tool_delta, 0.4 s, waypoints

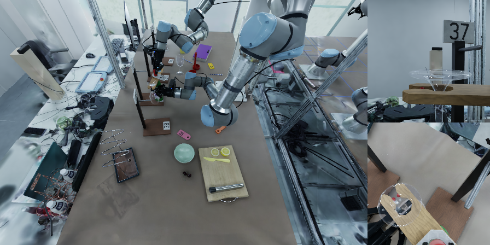R -193 711 982, -27 94 -20, -60 0 80, 27. L -215 808 897, -99 0 17, 17 0 99, 10. Camera 996, 2 80 59, 100 -2 0

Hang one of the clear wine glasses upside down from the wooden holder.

R500500500500500500473 L495503499500500500529
